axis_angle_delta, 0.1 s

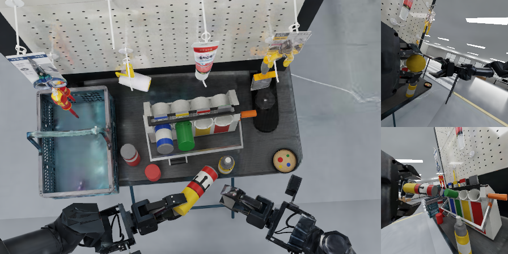R 413 -84 243, 48 87 -9, -21 2 -98, 63. L 394 24 260, 31 -95 -8, -35 -4 -94, 44. Camera 280 4 1603, 22 -1 -97, -4 -100 0

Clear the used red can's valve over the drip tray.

right position: 0.1 0.6 0.1; rotation: 0.80 0.59 0.11 3.9; gripper: 6.3
left position: -0.2 0.6 0.1; rotation: -0.40 -0.12 -0.91 3.7; gripper: 0.0
